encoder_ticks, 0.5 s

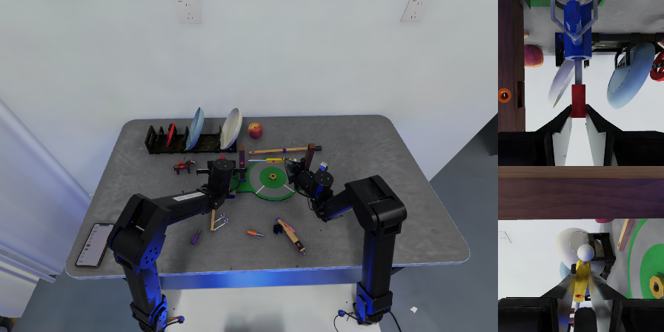R joints 15 118 47 70 -16 91, 491 -123 116, 86 50 -5, -5 0 -100, 14. L joints -29 105 60 24 -29 170, 487 118 147, 94 2 -34, -1 100 1, 14. Camera -106 49 832, 63 -3 -78, -4 -100 1
2215,3391,2581,2843,1871,3081,14,1712,3247,2727,2324,1713,3987,14

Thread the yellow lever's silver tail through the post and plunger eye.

2225,3395,2588,2863,1877,3069,0,1712,3247,2727,2324,1713,3987,0
